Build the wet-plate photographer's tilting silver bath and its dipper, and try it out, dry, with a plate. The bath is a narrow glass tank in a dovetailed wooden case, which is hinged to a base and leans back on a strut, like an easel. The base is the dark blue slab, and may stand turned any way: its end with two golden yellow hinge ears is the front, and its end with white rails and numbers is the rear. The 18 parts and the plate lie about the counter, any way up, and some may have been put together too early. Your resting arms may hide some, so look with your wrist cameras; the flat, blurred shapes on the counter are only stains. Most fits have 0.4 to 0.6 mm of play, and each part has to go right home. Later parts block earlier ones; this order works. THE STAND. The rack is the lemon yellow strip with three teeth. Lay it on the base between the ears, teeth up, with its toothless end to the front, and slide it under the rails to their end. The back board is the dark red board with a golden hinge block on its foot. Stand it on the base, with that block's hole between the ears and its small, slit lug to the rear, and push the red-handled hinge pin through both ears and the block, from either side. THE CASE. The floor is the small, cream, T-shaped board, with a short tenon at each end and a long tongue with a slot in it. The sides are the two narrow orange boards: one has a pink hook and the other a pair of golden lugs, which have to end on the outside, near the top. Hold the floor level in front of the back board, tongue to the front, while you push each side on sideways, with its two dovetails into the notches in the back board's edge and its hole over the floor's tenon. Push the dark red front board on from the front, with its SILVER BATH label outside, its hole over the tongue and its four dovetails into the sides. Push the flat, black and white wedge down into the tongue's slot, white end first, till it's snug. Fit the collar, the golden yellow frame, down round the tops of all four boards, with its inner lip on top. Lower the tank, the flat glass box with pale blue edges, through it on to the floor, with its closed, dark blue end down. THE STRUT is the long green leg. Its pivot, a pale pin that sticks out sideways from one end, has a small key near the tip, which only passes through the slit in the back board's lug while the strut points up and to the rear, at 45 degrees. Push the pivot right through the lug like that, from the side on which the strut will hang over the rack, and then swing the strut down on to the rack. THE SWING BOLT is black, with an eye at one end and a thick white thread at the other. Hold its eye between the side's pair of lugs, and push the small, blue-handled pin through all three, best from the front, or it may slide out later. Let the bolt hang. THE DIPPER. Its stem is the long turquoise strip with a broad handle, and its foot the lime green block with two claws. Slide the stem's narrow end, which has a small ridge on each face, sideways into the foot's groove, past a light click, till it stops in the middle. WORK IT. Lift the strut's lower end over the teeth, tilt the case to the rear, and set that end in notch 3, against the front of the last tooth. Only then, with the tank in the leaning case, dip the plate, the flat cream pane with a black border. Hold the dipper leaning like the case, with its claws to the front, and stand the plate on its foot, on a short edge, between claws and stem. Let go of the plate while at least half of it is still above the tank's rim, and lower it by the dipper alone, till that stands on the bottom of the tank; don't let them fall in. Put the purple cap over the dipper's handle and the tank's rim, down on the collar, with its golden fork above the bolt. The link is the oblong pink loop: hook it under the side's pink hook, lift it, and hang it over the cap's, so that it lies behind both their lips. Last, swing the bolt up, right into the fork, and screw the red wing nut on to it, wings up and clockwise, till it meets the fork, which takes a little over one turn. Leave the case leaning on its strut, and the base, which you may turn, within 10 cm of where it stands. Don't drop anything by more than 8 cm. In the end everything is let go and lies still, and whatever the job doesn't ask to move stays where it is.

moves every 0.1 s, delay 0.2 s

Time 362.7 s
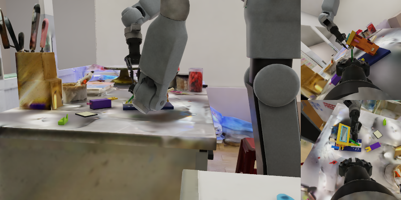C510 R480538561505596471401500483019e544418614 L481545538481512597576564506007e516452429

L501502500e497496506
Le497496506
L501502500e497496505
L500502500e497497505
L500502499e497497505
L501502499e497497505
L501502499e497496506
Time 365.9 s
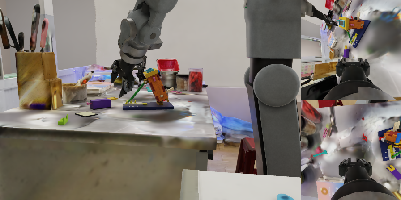C510 R485538599498599513488513401027e550407618 L462537500468570564545571446063e525407417

R506500526505483498500 L472499478483506507500
R506500526505483498500e502488495 L472500478483506506500
R507501525506484497500e497480484 L473502479483506505500e494494519
R505499529508484497500 L473502480483507505500e493497520
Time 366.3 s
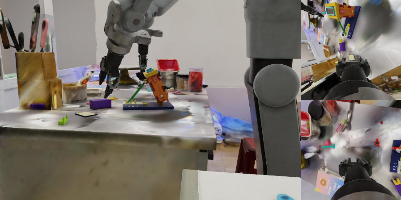C510 R487539611496598520517521404027e552405619 L450537489465582545532556423063e523401426

R505500528507483496500 L474503483483507504500
R507501527506484496500e498489489 L474505484483508503500
R506501527507484496500 L476508484483508502500
R506501527507484495500 L477509483483508502500
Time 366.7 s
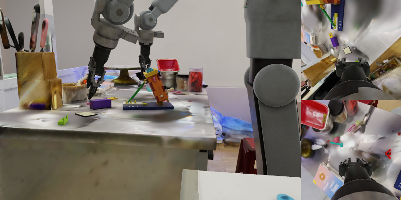C510 R488539621495596528538528412027e552401616 L441538482465589530522539410063e521400435

R505502525506484495500e493491482 L479510486483508501500
R505502525506484495500e490488474 L480511487483508501500
R505500528508483494500 L482513490483508500500
R506501527508484494500 L484514490483508499500e490520521
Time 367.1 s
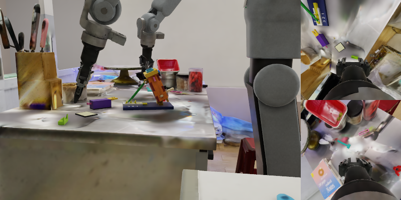C510 R489540631493593535560532427027e550398611 L433542476465593511511515402063e516402447

R505503525507485494500 L490509495491505500500e494515505
R506504523507485493500e491501485 L495503502
R506505524507485492500e491503486 L499500502
R504504524507484492500 L500501502
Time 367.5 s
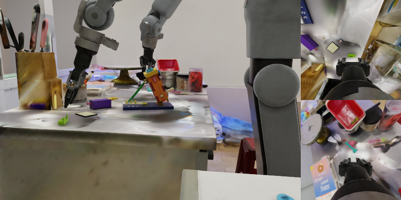C510 R491540641492590543578533447027e547397605 L429546473466594499504500400063e514407453

R504505524507485492500 L500501502
R504505522507485492500 L500501502e499505490
R503506521507485492500e496509501 Le499505489
R504506521508486492500e497511505
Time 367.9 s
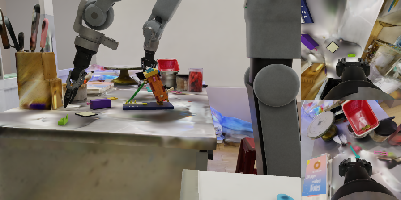C510 R492542651491586550591527470027e544399601 L429546473466594499503500400063e514407453

R504508519507487492500
R504508517506487491500
R503505511504492494500
R502504509504493495500e501507510
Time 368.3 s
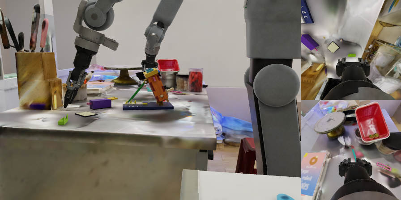C510 R493544658490582557598517493027e542403601 L429546473466594500504501400063e514408451

R501505510505491494500e502508513 Le500504492
R503507508503493495500 Le500504492
R502505504502496497500
R501503505502496497500
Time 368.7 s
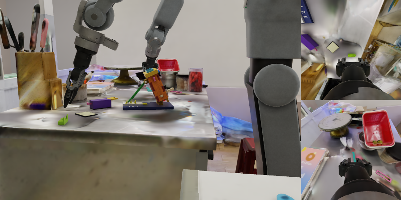C510 R494546662489579561599510505027e541406602 L429546473466594499504501400063e514408449

R500503505503495496500e502506509
R501504505503496496500e503506512
R502506503501497497500
R501504503502496497500
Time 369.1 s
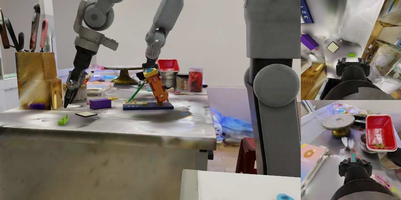C510 R494546664489577563599505511027e541408603 L429546473466594500504501400063e514409449

R501503505502496497500
R501503502501497498500e501504506
R501501502e503502507 Le500503495
R502502500 Le500502495
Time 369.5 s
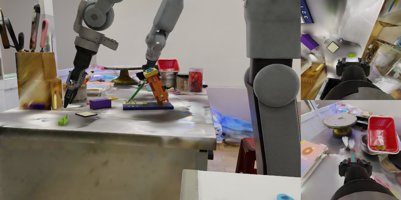C510 R493547666488575565599501517027e541409604 L429546473466594500504501400063e514409448

R502502499
R502502499
R501501499
R502501500
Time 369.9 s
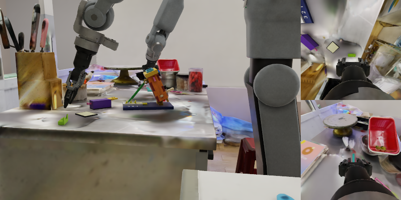C510 R494548666488576564599501516027e541409605 L429546473466594500504501400063e514409448

hold
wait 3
R500509503 L498510500
R500517506 L497519500
R500514506 L498515500499501499500
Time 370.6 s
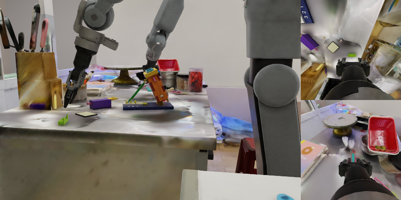C510 R494549666488576564599501517027e541411605 L429547473466594500504501400063e513410448

R498510506500501500500 L496510501
R496510506e502513510 L493509502
R498511506e502513511 L497513501
R500506504 L498507502
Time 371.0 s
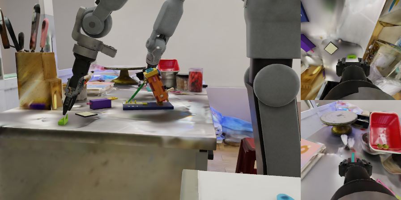C510 R494554668489576564599500516027e540415607 L428553473467594499503500400063e512415449

R498504503 L496504502e499507496
R497504504 L495504502e499508496
R498505504 L497506500
R498503504 L498505499
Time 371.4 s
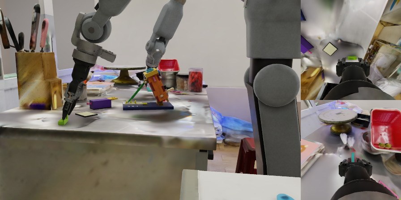C510 R494557670490576564599500516027e541418609 L427557474467594499503500400063e511419449

R498502503 L498503500
R498502503e502505506 L498503501
R498503504e502506506 L498504501
R499504504 L498504502
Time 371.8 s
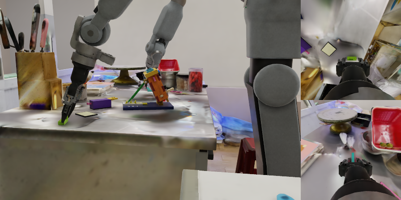C510 R494558670489576564599500516027e541420610 L426558473467594499503500400063e511421449

R498502502501500500473 L499502502500500500460
R498500501500500500473 L499500502500500501460
R499500500500500500483 L500500501500500501460
R498499500500500500487 L500500501500500500460
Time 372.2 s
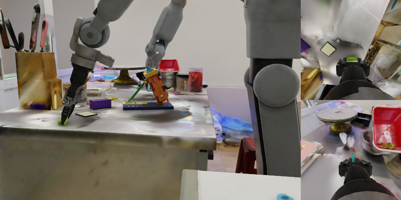C510 R494559671490576564599500516013e541421611 L426559473467594499503500400049e510422450

R498499500500500500487 L500500501500500500460
R498499500500500500487 L500500501500500500460
hold
hold
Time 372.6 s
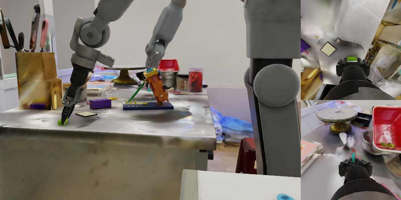C510 R494559672490576564599500515013e541421611 L426559473467594499503500400049e511421450

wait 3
R500493500 L500492500
R500485500 L500484500
R500473500 L500471499
R501465501 L502465498
R500476501 L516472499500495500490
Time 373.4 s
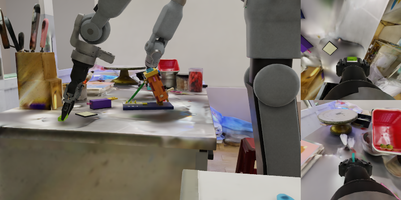C510 R493554671490576564599500515013e542417610 L426553474467594499503500400049e512417449

R501492501 L530483499500490499490
R504501500 L537492501500491498490
R503501500 L536499502501492499490e507489485
R502500500 L537505501501492499490e505494485
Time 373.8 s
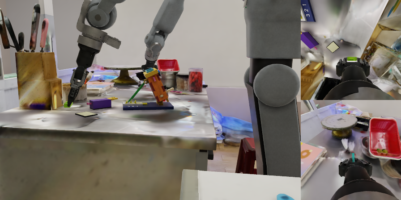C510 R493548671489576564599501516013e543411610 L434544473467594495514499401049e515408445

L537509501500493499490
L523505503500496499490
L517508502501497499490
L512510500500496501490
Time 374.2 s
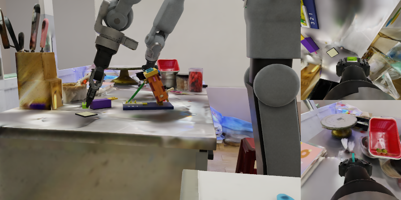C510 R493548671490576564599500516013e543411610 L447546473468595492524499403049e516405442

L514512500500496500490
L512510501500497499490
L508507500500497500490
L506505501
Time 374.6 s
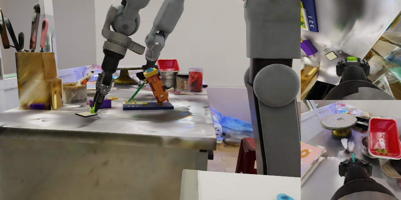C510 R493548671490576564599500516013e544411610 L452550473468594490530500404049e516407442

L506504501
L505504501500499500490
L504504501
L504504501501498500490
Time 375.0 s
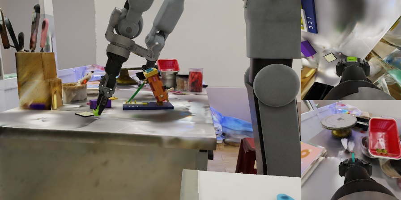C510 R493548671490576564599500516013e544411610 L454552472468594489532500405049e515408442

L504503501
L503503500
L502501500
hold
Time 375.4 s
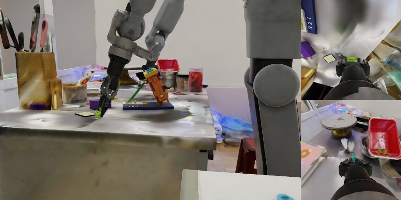C510 R493548671490576564599500516013e544411610 L455553473468594489533500406049e515408442

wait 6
L499503500
L499505500499500499490
L500506500
L500506501
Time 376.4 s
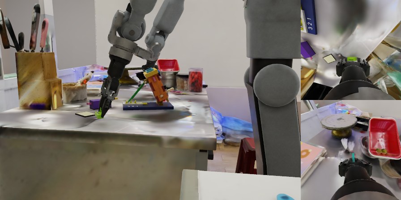C510 R493548671490576564599500516013e544411610 L455554472469594489534500406049e515409442

L500507500
L499506500500500499490
L499505500
L499506501
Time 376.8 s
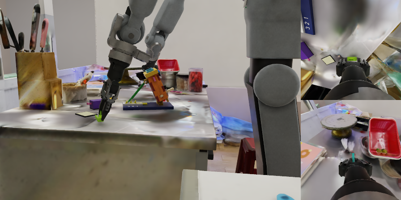C510 R493548671490576564599500516013e544411610 L455557472470595488534499406049e514411443

L501506502
L500503501
hold
hold
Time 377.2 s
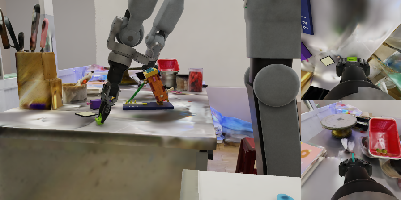C510 R493548671490576564599500516013e544411610 L455558472470595488534499406049e514412443

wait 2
L500500501500501500514
L500500500500500500513
L500500499500500499511
L500499499
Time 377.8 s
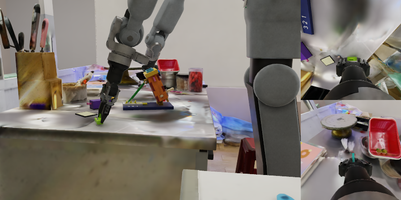C510 R493548671490576564599500516013e544411610 L455558472470595489533499406059e514412443

L501493500
L504487501
L508476503
L511470504
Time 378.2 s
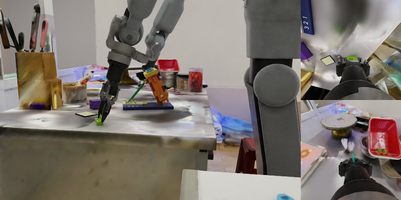C510 R493548671490576564599500516013e544411610 L455556473470595488533499406061e515410442

L508477503505495502500
L505489500511490502500
L505497496514488501500
L502497498514488502500
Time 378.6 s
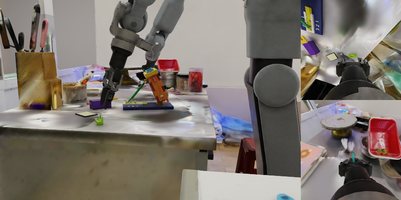C510 R493548671490576564599500516013e544411610 L458547473469595493540506409061e518404436

L502497497514488501472
L502498497515489500472
L500498495515488500480
L502499495515488499494
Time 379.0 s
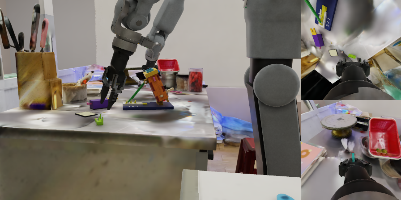C510 R493548671490576564599500516013e544411610 L458546472467594510557528422036e524407420

L501499495515489499500
L501499494515489499500
L501500494515488498500
L501501494515489497500
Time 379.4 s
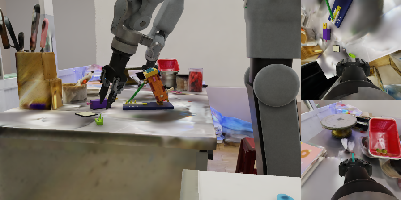C510 R493548671490576564599500516013e544411610 L458545470466591522567541438033e530411408

L499501493515489496500
L498501491515489496500e518519476
L498500491514489496500e518519478
L498501491515489495500
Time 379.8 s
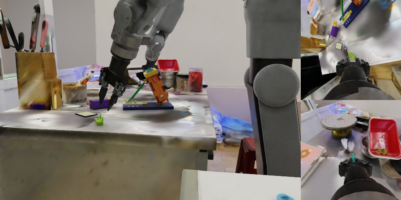C510 R493548671490576564599500516013e544411610 L459546468466587537578548460033e537418398

L497501493515490495500
L497502490514489495500
L497502491514490494500
L497502491515491493500
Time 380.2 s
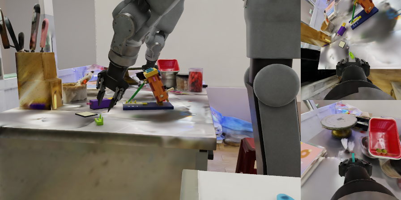C510 R493548671490576564599500516013e544411610 L459546465466580549587547483033e542424392

L496502490515490493500
L496503489514490493500
L497504491514492492500
L497503491514492492500
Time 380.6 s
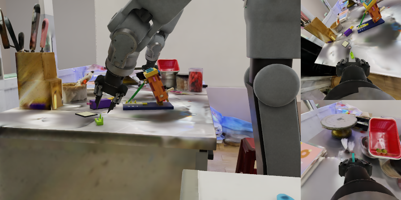C510 R493548671490576564599500516013e544411610 L459547463467571562592538505033e544429390

L496504491513492492500
L496504493513493491500
L496504494513493490500
L495503493513493491500
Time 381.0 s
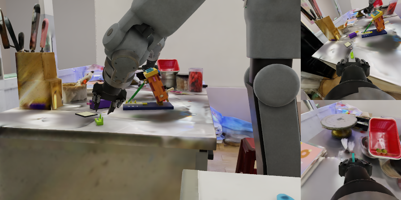C510 R493548671490576564599500516013e544411610 L458548462469560574595519524033e542435391

L496504495513494491500
L496505496513495490500e485516513
L496503496507497494500e489509510
L498503494
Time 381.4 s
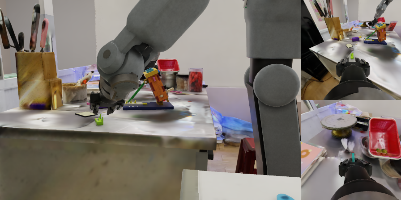C510 R493548671490576564599500516013e544411610 L458549462471550582594500533033e539440393

L499501496
L500500498
hold
hold
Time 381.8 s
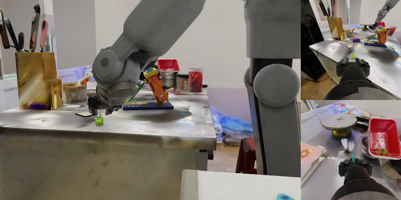C510 R493548671490576564599500516013e544411610 L457550461471550582594499534033e537442396

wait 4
L499507506
L498514512500501500500
L499511511
L497507508
L495507507e488502513
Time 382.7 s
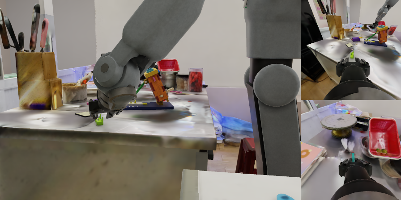C510 R493548671490576564599500516013e544411610 L457554464472550582594499533033e534443398

L498508510e487502515
L499505505
L498504502
L497504504
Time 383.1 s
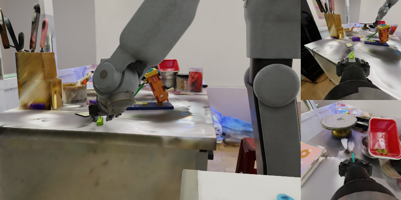C510 R493548671490576564599500516013e544411610 L456556467472550582594499533033e531444402

L497504506
L497502506
L496502506
L497503506e492502510
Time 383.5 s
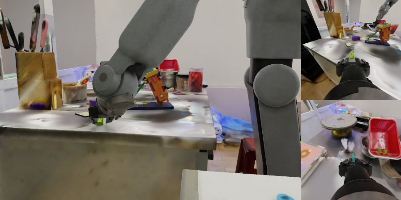C510 R493548671490576564599500516013e544411610 L456558468472550582594499533033e530445403

L497502505e492501509
L499501501500501500466
L499499499500501500466
L499500500500500501478
